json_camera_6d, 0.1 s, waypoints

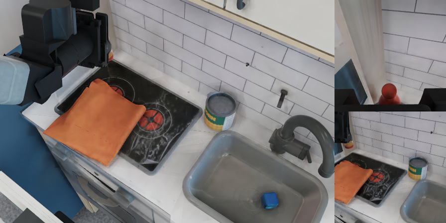R -140 -135 683, 26 -52 81, 96 23 -16, 30. Camera 638, 0 -57 -82
{"arm": {"position": [-0.140, -0.135, 0.683], "rotation": [0.098, -0.822, -0.561, 0.961, 0.225, -0.162], "gripper": 0.030}}

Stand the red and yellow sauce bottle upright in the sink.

{"arm": {"position": [-0.144, -0.123, 0.682], "rotation": [0.119, -0.852, -0.511, 0.966, 0.218, -0.139], "gripper": 0.020}}
